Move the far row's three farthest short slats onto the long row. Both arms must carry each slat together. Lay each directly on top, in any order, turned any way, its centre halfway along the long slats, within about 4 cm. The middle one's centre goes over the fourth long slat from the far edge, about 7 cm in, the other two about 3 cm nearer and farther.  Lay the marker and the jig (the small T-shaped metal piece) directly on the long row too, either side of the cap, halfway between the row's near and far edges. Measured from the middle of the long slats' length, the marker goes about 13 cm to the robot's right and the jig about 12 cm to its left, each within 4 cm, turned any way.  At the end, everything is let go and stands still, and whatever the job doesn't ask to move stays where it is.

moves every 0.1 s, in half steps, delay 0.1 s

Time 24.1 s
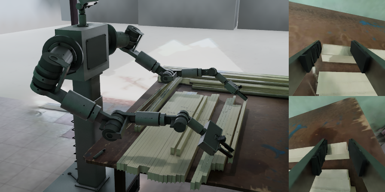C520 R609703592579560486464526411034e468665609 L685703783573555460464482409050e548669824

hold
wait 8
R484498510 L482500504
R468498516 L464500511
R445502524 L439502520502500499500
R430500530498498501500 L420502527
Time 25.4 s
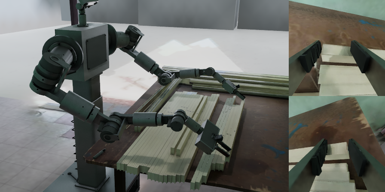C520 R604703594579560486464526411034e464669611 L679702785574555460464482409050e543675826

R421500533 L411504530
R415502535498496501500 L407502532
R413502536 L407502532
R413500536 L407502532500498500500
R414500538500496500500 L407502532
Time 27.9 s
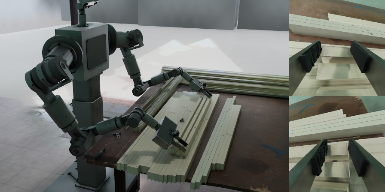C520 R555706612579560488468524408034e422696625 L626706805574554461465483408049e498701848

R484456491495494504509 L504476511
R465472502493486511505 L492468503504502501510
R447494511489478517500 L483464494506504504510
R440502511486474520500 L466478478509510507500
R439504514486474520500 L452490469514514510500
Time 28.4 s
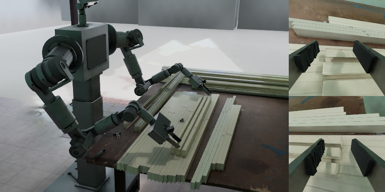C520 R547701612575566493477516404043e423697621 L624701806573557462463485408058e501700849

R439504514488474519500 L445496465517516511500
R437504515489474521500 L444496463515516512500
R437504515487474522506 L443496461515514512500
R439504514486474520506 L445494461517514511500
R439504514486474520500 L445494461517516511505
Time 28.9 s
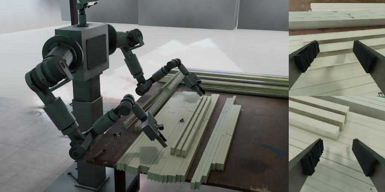C520 R527703616559581502502501400048e425697614 L608700796559571462451494413058e507698849

R439504514486474520500 L444496463515516512505
R439502514488474519500 L444496463515516512500
R439504514488474519500 L443494461516516513500
R439504514486474520505 L445494461516514513500
R437504515486474520505 L445494461515514512500
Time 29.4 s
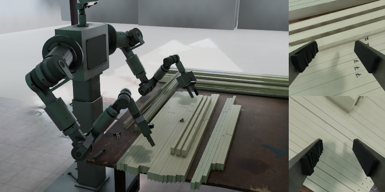C520 R510704620541591504528492404051e429696609 L592699786543584467438501421063e515695843

R439504514486474520500 L444494459515516512500
R439504514487474522500e519492476 L445496461515516512500
R437504515487474522500e520492478 L443496461517516511505e511490436
R438504512486474520500 L442496459517516511505e508490429
R439504514488474519505 L442494457515516512500
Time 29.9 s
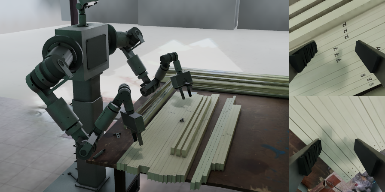C520 R492706624520598499552489415054e433694604 L576699776529592475427505432067e520692830

R440504516488474519505 L442494459515516512500
R438504516487474522500 L443494461515514512500
R437504515487474522500 L443496461515514512500
R439504514488472519500 L442496459516516513500
R438504516488472519500e511496496 L442496459516516513500
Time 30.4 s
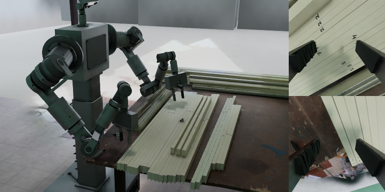C520 R475707628502599490573492432058e436693604 L560698766515598487417505444068e521688814

R435506515487474522506e545474443 L443496461515516512505
R436506513487474522506 L443496461515516512505
R432514506485478518500 L443496461515514512500
R425524515490482514500 L444494463515514512500
R433532514495488508500 L454496468512512510500
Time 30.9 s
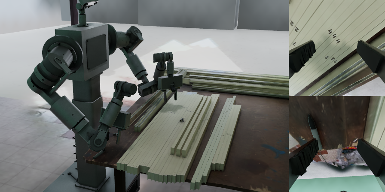C520 R456710632487597478587501451064e442690596 L545697756502600500410502457072e519684799

R441534513497496503500 L463498473512510509500
R451530512e478512487 L470498481508508505500
R460524508e489504481 L477498485506506504500
R481512501 L488498491
R496504499 L497498497
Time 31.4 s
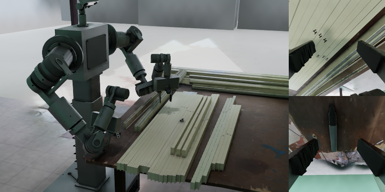C520 R443717635485596475589502454064e437693594 L536696751496600509407500464072e516681790

Le508498505
Le508500505
hold
hold
hold
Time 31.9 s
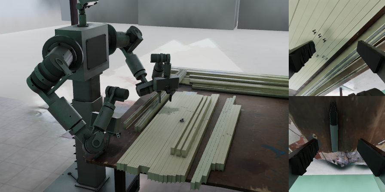C520 R443717635485596475589502454064e436693594 L536696751496600509407500464072e516681791

R494510500500498500483
R487522500500498500483
R484534497501498497482
R485542493502498495487e484502457
R490534491e493496458
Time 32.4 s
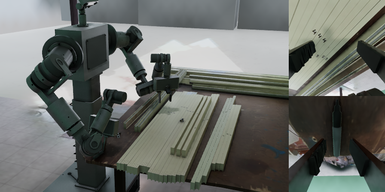C520 R441723635487596476589501455036e433694591 L536696751496600509407500464072e516681791

R497522491501500497500
R499516496
R497512497
R497506499500500500484
R499502498500500500484e512492491
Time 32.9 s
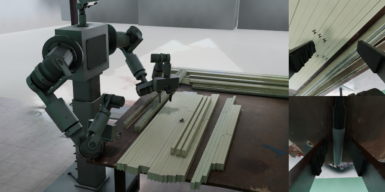C520 R440728634489597477589500455028e431694585 L536696751496600509407500464072e516681791

R500500500500500500487e516490492
R502500499498500501491
R500500500500500500495
hold
hold
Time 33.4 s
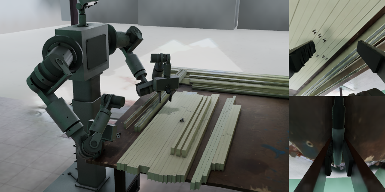C520 R440728634488597477590500455015e433693584 L536696751496600509407500464072e516681791

R500500500500500500505
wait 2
R504482501497500503490
R507464502496502506490
R524440513
R537424520501500497490
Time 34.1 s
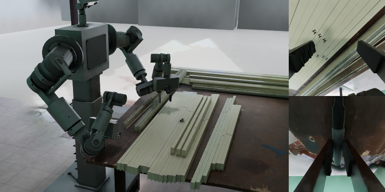C520 R441722634486596475589502455015e437691587 L536696751496600509407500464072e516681791

R557428532502496495490e583452540
R570436540502492495490e593438532
R586462543502486493490
R594488548500480494490
R596498548498478494490
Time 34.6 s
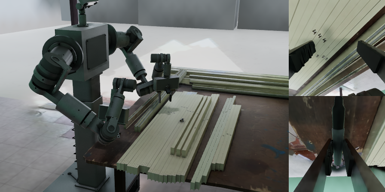C520 R459708644491597476593499462015e456679597 L536696751496600509407500464072e516681791

R594498548501480496490
R594498548501480496490
R594498547498478494490e525472546
R594498548498478494490e516480554
R590500552501480496490
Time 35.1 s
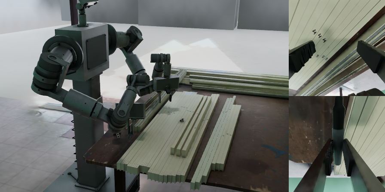C520 R485708657501597475598494482015e468668606 L536696751496600509407500464072e516681791

R593498549499480496490
R594496548499478496490e516472556
R593496549501478496490e506480562
R590500552501480496490
R593498551499480496490
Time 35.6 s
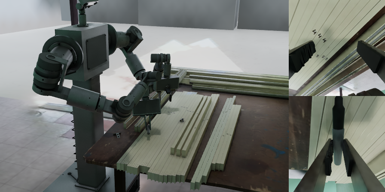C520 R508708669509597476600491500015e472661618 L536696751496600509407500464072e516681791

R593498551499480496490e506466568
R591498550499480496490e496472576
R586500554501478496490
R589498551501480496490
R587498547499480496490
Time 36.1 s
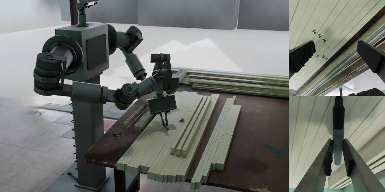C520 R536708683519596478597486521015e474649637 L536696751496600509407500464072e516681791

R560514536499486498490
R530534529501492502490
R514532514500496500505
R492528514
R498520501
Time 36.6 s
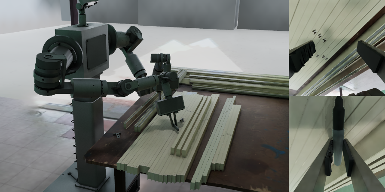C520 R548714690523595480594484531015e469641654 L536696751496600509407500464072e516681791

R500512500
R500506500
hold
hold
hold
R500500500500500500514
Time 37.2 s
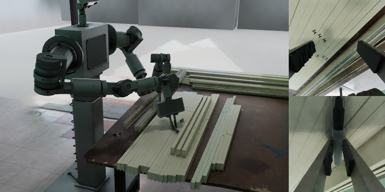C520 R548716690523595480594484531015e469641654 L536696751496600509407500464072e516681791

R500500500500500500509
hold
hold
hold
hold
